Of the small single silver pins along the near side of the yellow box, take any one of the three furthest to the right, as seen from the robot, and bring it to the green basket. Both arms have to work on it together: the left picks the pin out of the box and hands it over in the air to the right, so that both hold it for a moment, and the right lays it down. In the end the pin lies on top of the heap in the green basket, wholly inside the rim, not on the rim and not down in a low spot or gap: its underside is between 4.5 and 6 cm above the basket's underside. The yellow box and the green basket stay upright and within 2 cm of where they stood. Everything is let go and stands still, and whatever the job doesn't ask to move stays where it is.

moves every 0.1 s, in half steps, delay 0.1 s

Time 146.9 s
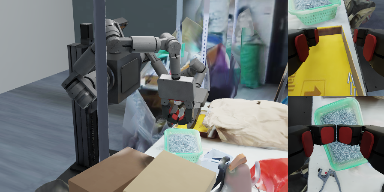C520 R547688648511596526593499463001e468572604 L555715701462554425413505549106e553689824 E500530

L506504487501486502500
L506504487501486502500
L505502490503490501500
L502504495503494501500
R500498500501500502514 L502500499
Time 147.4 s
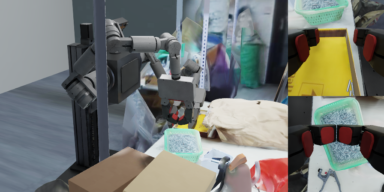C520 R547688648511596526593499463001e468572604 L556715698469554422409505540106e549692826 E500530

R500500500501500502505 L500494500
L501492502
L501490502
L500484500
L500476500
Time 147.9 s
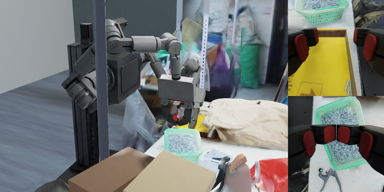C520 R546688648510596526593500462001e468573604 L556714699469555422408503539106e549692826 E500530

R500500500500500500506 L503472503494498500500
R500498500500500500506 L507474506491498504500
R500498500500500500505 L507474508489498504500
L507474508489498504500
L514484503485494506500
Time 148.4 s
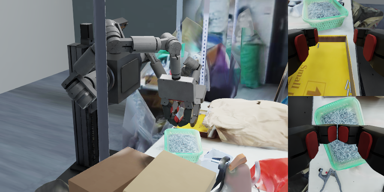C520 R546688648510596527593500462002e468573604 L557706700469548418408504538106e548692828 E500530

L523490497481492507500
L516496498487494505500
L517498493489494504500
L522498491487494505500
L526500490485494506500
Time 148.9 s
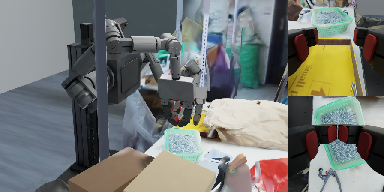C520 R546688648510596527593500462002e468573604 L563705699472536411405505532106e541696829 E500530

L517498493491496504500
L514502492491496504500
L518506491489496504500
L520508490491496504500
L518504491490498502500
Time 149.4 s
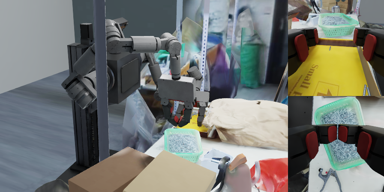C520 R546688648510596527593500462002e468573604 L568707697474526407404504528106e537699827 E500530

L516504492490498502500
L509502494
L505506496496500501500
L503510497494502502500
L503512497493502503500
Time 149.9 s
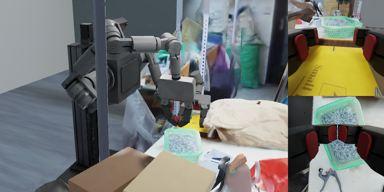C520 R546688648510596527593500462002e468573604 L570708696475521406404505527106e536700825 E500530

L501512497494500502500
L501510497494500502500
L501508497
L502508499496500501500
L502508499496502501500
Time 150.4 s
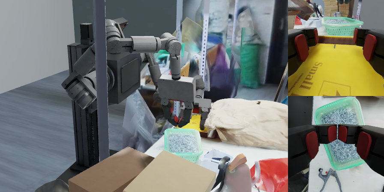C520 R546688648510596527593500462002e468573604 L571711695474516405404505527106e536701824 E500530

L501508497
L501504497498500501500
L502502499498502501500
L500504500
L500504500498504501500
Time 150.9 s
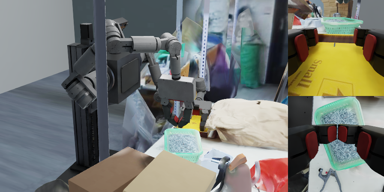C520 R546688648510596527593500462002e468573604 L571713695472514405404504529106e537700822 E500530

L499504498
L501502497498504501500
L500504500
L500504500500504500500
L499504498
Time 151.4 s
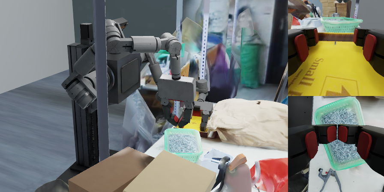C520 R547688648510596527593500462002e468573604 L571714695469513406405504532106e540699821 E500530

L499504498500504500500
L500504500498504501500
L500504500498504501500
L499504498499504498500
hold
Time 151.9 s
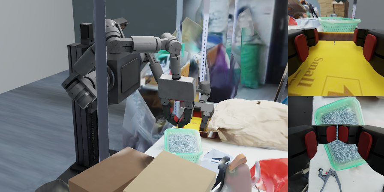C520 R547688648510596527593500462002e468573604 L571715694466512407406504535106e543697819 E500530

hold
hold
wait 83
R500500500500500500496 L502500499
L504500499
L506498498
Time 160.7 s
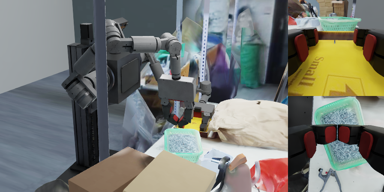C520 R546688648510596527593500462001e468573604 L571715694465512407406504535106e544696818 E500530

L504498499499502498500
hold
hold
hold
hold
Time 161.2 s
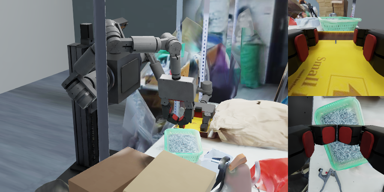C520 R546688648510596527593500462001e468573604 L571715694465512407407505536106e546695818 E500530

hold
hold
L499500498
L499500496
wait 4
L502504499502500499460
L500506500502500499460
L500506500500500500460
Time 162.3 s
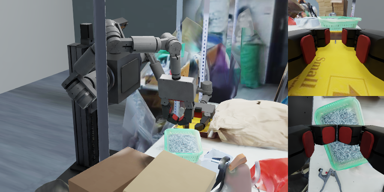C520 R546688648510596527593500462001e468573604 L571716694465513407407505536071e546695818 E500530

L500506500498500501460
L500506500500500500496
L500504500500500500480
hold
hold
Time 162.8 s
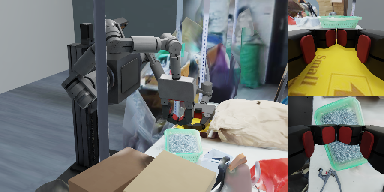C520 R546688648510596527593500462001e468573604 L571717694465512407407505536002e546695817 E500530

hold
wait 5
L500494500
L500488500
L500488500
L500490500
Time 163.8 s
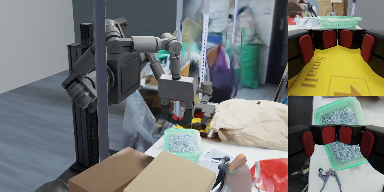C520 R546688648510596527593500462001e468573604 L571716693465512407407505536001e546695817 E500530

L500490500
L500488500
L500492500
hold
hold
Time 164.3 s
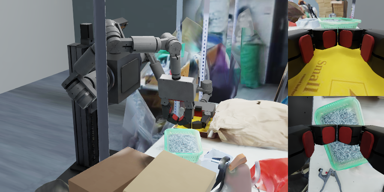C520 R546688648510596527593500462001e468573604 L571714693464512407407505536001e546695818 E500530

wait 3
L500500500500500500540
L500500500500500500540
L500500500500500500540
L500500500500500500540
L500500500500500500540
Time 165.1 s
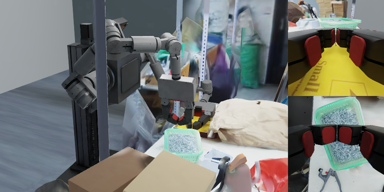C520 R546688648510596527593500462001e468573604 L571714693465512407407505536073e546695818 E500530

L500500500500500500534
L500500500500500500539
L499498498500500500515
hold
hold
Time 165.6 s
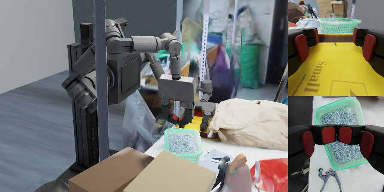C520 R546688648510596527593500462001e468573604 L571713693465512407407505536106e546695818 E500530

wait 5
L500502500
L499504498
L499504498
L499504498
L499504498
L499504498
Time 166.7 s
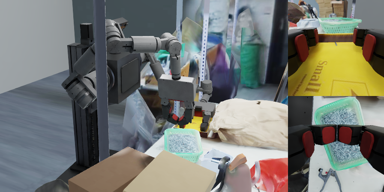C520 R546688648510596527593500462001e468573604 L572714693465512407407506536106e546695818 E500530

L499504496
L499504496
hold
hold
hold
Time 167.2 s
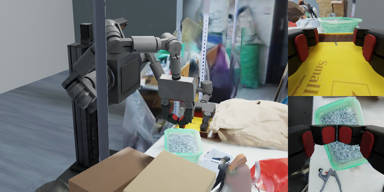C520 R546688648510596527593500462001e468573604 L571715692465512407407506536106e545696817 E500530

hold
hold
L500502500
L499504498
L497504497
L497504497
L497504499
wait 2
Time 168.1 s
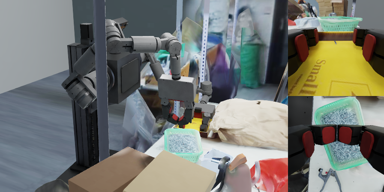C520 R546688648510596527593500462001e468573604 L571716692465512407407505536106e545696817 E500530

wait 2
L500500500500500500460
L499502498500500500460
L499506498500500500460
L500506500500500500460
L500506500500500500496
L500504500500500500477
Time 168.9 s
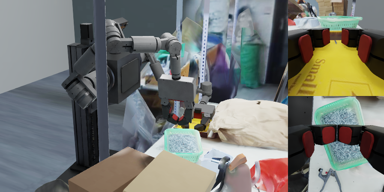C520 R546688648510596527593500462001e468573604 L571716692465512407407506536016e545696817 E500530

hold
L500502500
hold
hold
hold
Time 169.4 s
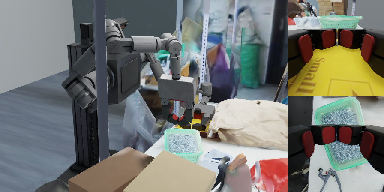C520 R546688648510596527593500462001e468573604 L571717692465512407407506536002e545696817 E500530

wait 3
L500496500
L500490500
L500488500
L500488500
L500488500
L500488500
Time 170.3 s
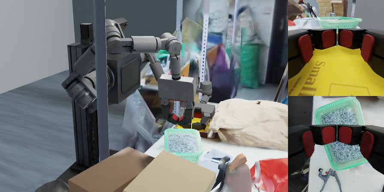C520 R546688648510596527593500462001e468573604 L570715691465512407407505536002e545696817 E500530

L500492500
hold
hold
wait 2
R501498502503504501514 L497488503
R500494504508508503508 L491478506501500502499
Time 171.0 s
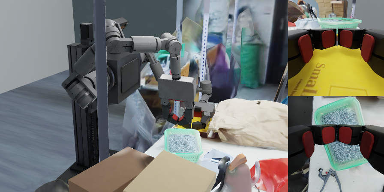C520 R547688648510596527592501462002e469573603 L570713692465512407407505536002e544696817 E500530

R500492506510510505506 L488474509
R500492506511512506505 L488476509
R498492507511512506505 L490476508501498502499
R498494507511512506509 L486478508504498509499
R499494509511512506509 L483478507505498513499
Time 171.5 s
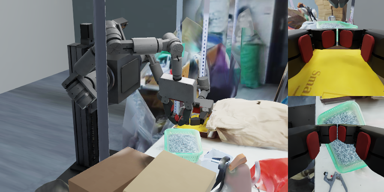C520 R547686650509593535588509454017e469575600 L567706694465512407407502536002e542698820 E500530

R499494509511512506500 L483478507506498515499
R500492511513512506500 L483478507504500516499
R500494506508508503508 L489486504502500510499
R502494510511512506514 L493484503505498513499
R502492516519520510513 L491478504509498522499
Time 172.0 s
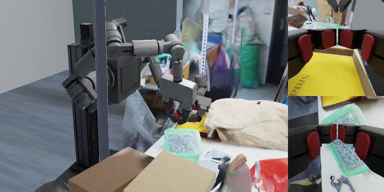C520 R547684653508590543583518447022e469577596 L563702695465512407407489534002e540698823 E500530

R501494513516516509500 L494480502507498519499
R501494514516518509505 L496480501508498520499
R501494523520522512512 L500474500508498527499
R502494516516516507516 L500480500505498519499
R502496516516516507500 L500480500507498519499
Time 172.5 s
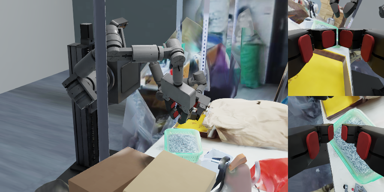C520 R546683657509583555571533438024e469579590 L563696695464511407410468531002e541698825 E500530

R503496525521522511505 L500476500510496526499
R502496516516516509513 L500484500507498519499
R502496516514514507516e495500493 L500484500505498519499
R503496525519520510500e493498492 L498480501508498525499
R503498518516516507507 L500482500507498519499
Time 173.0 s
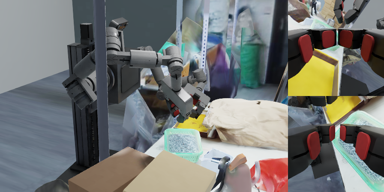C520 R546683662512575565558548434019e467581585 L562691695464510407419448526002e542697826 E500530

R504498520516516507515 L500484500507498519499
R503498525519520510500 L500482500509498522499
R502496521514516509507 L500484500507498519499
R504498520514516509514e497498497 L500484500505498519499
R504498526519518510500e496498495 L500484500507498523499
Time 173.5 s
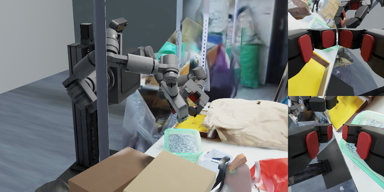C520 R548681668518566573544561434026e465582581 L562687695464510407429433520002e544695828 E500530

R503500523516516509508 L501486502508498520499
R503500523516516509515 L501486502508498520499
R505498524518518508500 L500486500509498522499
R504498522516516509508 L500488500507498519499e501500497
R506502521514516507514e499500498 L500490500505498517499e499500496
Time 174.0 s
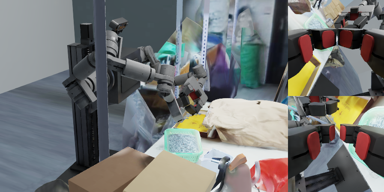C520 R548682674524557579530573438037e463583578 L562684696464510407443419514002e545694829 E500530

R506506526514516507500e500500500 L500492500505498519499
R504508526514516507507 L500492500507498519499
R503504518511512506513 L501494502505498513499
R503504514510510504500 L501496502504500511499
R505506517510510504508 L500496500504500511499
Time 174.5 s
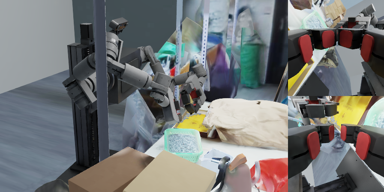C520 R549684680530550581519581444020e463585576 L562682696464509407454411509002e545693830 E500530

R505508517509510505516e507510495 L500496500504498511499
R504506516509508505500e507508497 L500498500504498511499
R503506514508508503512 L500498500504498509499
R503506512508508503511 L500498500503500507499
R503504507505506502500 L500498500502500506499
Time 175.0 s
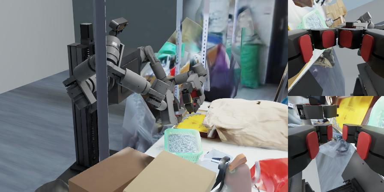C520 R549686684534545583512585449019e464588574 L563681696464509407462408506002e546693830 E500530

R503502507503504503512 L500498500502500506499
R503504507503504503512 L501500502502500506499
R504504509505504502500 L500500500500498506499
R501504508505504502512 L500500500500498506499
R502502506503504503511 L500498500502500506499
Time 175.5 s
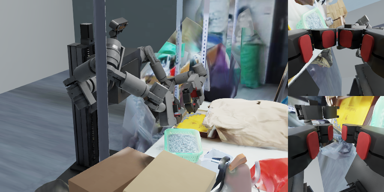C520 R549686686536542583509587452036e465591572 L563681696464509407467406504002e546692831 E500530

R502502506503504503500
R502502506503504501514 L500500500501500504499
R500502506503504501500
R503502503 L500500500501500504499
R503502503503502501515
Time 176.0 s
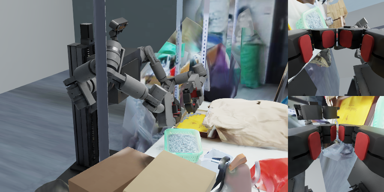C520 R550687688538541583506588453036e465593571 L563681696464509407469405503002e546692831 E500530

R501502504503502501500 L501500502501500504499
R501502504503504503500
R501502504503504503515 L500500500501500504499
R501502504
R501502504 L500500500501498504499
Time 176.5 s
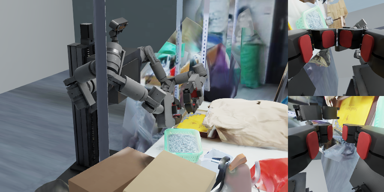C520 R550688689539540583504589455012e465595570 L563681696464509407471404502002e546692831 E500530

R501502504503502501516 L500498500502498506499
R501502504
R501502504503504501500
R503500501503504501515 L500500500501500504499
hold
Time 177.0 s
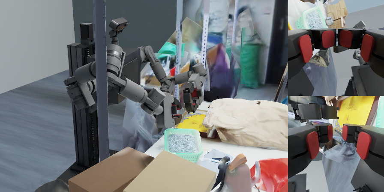C520 R550688690540539583503590457036e465597569 L563681696464509407474404501002e546692831 E500530

hold
R500500500500500500515
hold
hold
R502500499500500500515
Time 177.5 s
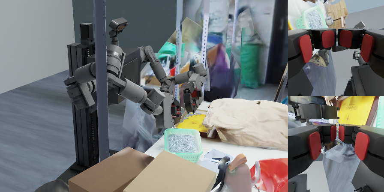C520 R550688690541539583502590457036e465597569 L563681696464509407474403501002e546692831 E500530

hold
hold
R500500500500500500515
hold
hold
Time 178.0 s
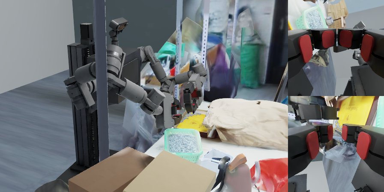C520 R550688690541539583502590457009e465597569 L563681696464509407475403501002e546692831 E500530

R500500500500500500518
hold
hold
R498498501500500500517
hold
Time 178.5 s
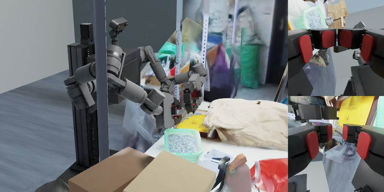C520 R550688690541539583502590457033e465597569 L563681696464509407475403501002e546692831 E500530

hold
R500500500500500500521
hold
hold
R500500500500500500517
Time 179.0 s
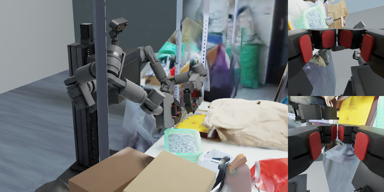C520 R550688690541539583502590457037e465597569 L563681696464509407475403501002e546692831 E500530

hold
hold
R500500500500500500522
hold
R500500500500500500505
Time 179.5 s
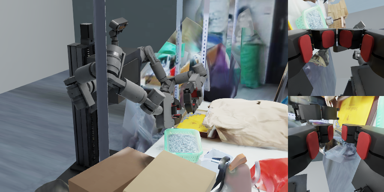C520 R550688690541539583502590457019e465597569 L563681696464509407475403501002e546692831 E500530

R500500500500500500516
hold
R500500500500500500506
R500500500500500500514
hold
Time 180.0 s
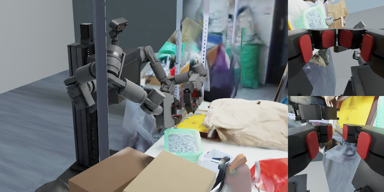C520 R550688690541539583502590457024e465597569 L563681696464509407475403501002e546692831 E500530

R500500500500500500507
R500500500500500500513
hold
R500500500500500500508
R500500500500500500514
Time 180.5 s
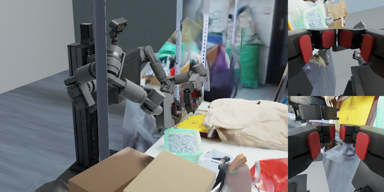C520 R550688690541539583502590457037e465597569 L563681696464509407475403501002e546692831 E500530

hold
R500500500500500500508
R500500500500500500518
hold
R500500500500500500508
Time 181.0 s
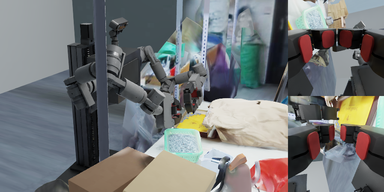C520 R550688690541539583502590457024e465597569 L563681696464509407475403501002e546692831 E500530

R500500500500500500511
hold
R500498500500500500510
R500498500500500500511
hold
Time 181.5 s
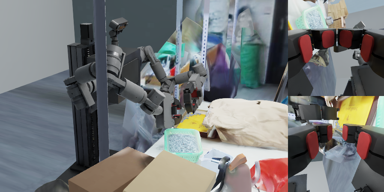C520 R550688690541539583502590457019e465597568 L563681696464509407475403501002e546692831 E500530

R500500500500500500511
R500500500500500500512
hold
R500500500500500500513
hold
